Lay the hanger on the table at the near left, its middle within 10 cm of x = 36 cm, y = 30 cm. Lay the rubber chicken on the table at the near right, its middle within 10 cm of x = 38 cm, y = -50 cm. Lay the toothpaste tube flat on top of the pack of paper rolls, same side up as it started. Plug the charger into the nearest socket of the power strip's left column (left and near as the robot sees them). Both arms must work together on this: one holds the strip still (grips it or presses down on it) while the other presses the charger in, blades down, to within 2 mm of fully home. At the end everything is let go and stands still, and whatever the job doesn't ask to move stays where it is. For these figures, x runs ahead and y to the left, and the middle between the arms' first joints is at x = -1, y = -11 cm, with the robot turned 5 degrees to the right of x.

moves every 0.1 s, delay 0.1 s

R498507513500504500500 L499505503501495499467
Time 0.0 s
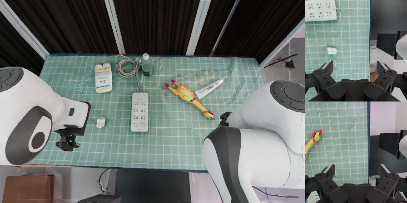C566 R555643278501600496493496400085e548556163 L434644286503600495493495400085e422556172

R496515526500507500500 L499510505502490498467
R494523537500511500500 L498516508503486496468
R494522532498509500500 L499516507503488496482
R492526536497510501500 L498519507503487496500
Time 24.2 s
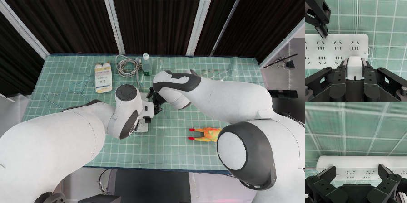C566 R486712342435576492508497400085e557586265 L476701313500600500499500400024e445557237

R480499516504501507500 L498495499
R480499516504501507500 L498495498
R480499516504501507500 L497495498
R480499516504501507500 L497495498
R480499516504501507500 L497495498
R480499516504501507500 L497495498
R480499516504501507500 L497495498
R500500500500500500500 L500500500
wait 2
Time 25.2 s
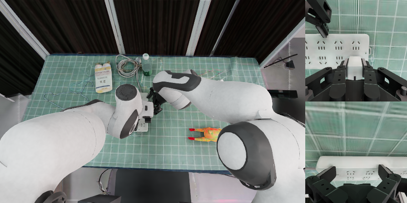C566 R487712342435576492508496400085e557586265 L476701313500600500499500400024e445557237

R495497500
R491494501
R489493501
R489493502
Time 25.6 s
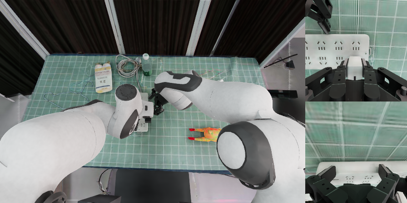C566 R489714341436577492507495400085e557586265 L476701313500600500499500400024e445557237

R489493502
R489493502
R490485502
R491477503
R491470503
R491464504
R486465506502499503500
R481470507502499505500
R476476508502499506500
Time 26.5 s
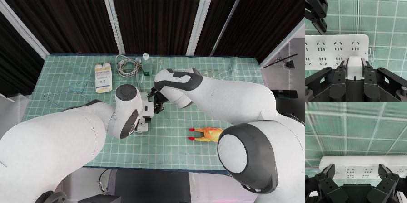C566 R489709342436577492508496400085e557584264 L476701314500600500499500400024e445557237

R473481508502500507500
R473482510502500508500
R476483512502501508500
R477485514503501508500
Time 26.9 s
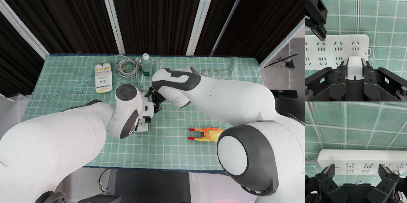C566 R485708341436576491510497401085e556583263 L476701314500600500499500400024e445557237

R477486515503501508500
R476487517503501509500
R474487518504502509500
R474488520504502510500
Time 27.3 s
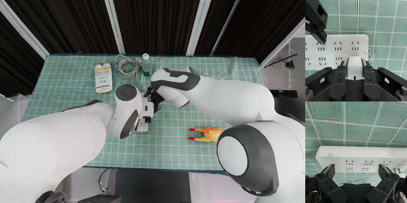C566 R484707341435575491510497401085e556583264 L476701313500600500499500400024e445557237

R477488520504501509500
R480488519504501508500
R482488519504501508500
R483488518504501507500
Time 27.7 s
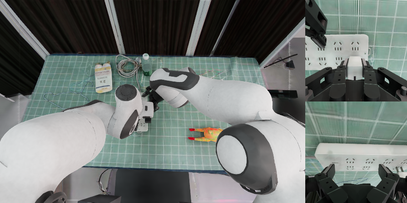C566 R482707342434574491510497401085e556584264 L476701313500600500499500400024e445557237

R483487518504501507500
R483487518504502507500
R483487517504501507500
R483487517504501507500
R483487517504501507500
R483487517503502507500
R483487517503502507500
R485490515503501506500
R488492513503501505500
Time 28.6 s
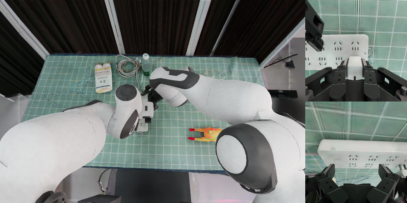C566 R480706343432573492510499400085e556585264 L476701313500600500499500400024e445557237

R489493511502501505500
R490493511502501505500
R490493511502501505500
R490492511502501505500
R490492511502501505500
R490492511502501505500
R490492511502501505500
R490492511502501505500
R492493509502501504500
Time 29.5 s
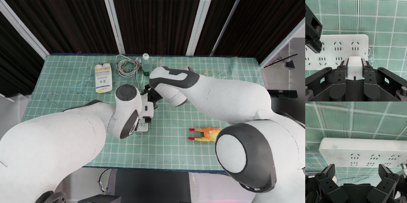C566 R479706344431572493509500400085e556585265 L476701313500600500499500400024e445557237

R495496506501500503500
R498498503
hold
hold
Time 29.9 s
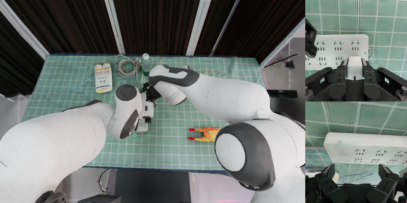C566 R477705346429570494509501400085e556586265 L476701313500600500499500400024e445557237

hold
R501498500
hold
hold
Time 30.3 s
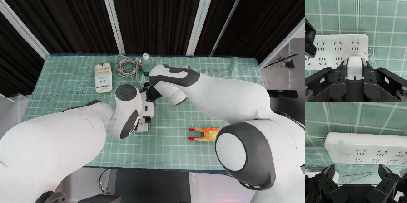C566 R477704346429570495509501400085e556586266 L476701313500600500499500400024e445557237

hold
R499499498
R499499498
hold
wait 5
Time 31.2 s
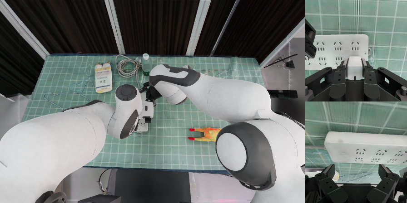C566 R477704346429570494509501400085e556587266 L476701313500600500499500400024e445557237

hold
R502506499 L499499500
R503511498 L498498500
R503511498 L498498499
R503513498 L498497499500499500490
R503513499 L497497498
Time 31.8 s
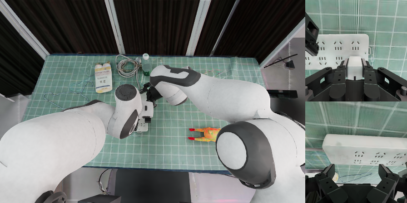C566 R478706345428569494510501400085e557587266 L475701314500600501500501400024e445557237

R502510501 L498497498
R501510502 L498497498
R501510503 L499497498
R501509504 L499497497
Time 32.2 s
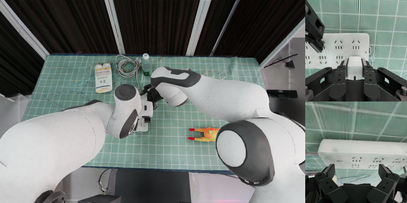C566 R478708344428569493510500401085e557589267 L475701314500600501500501400024e445557237

R501511505502502498500 L500497497
R501512506502502498500 L500497497
R501511505502502498500 L499497497
R501510505 L499497497
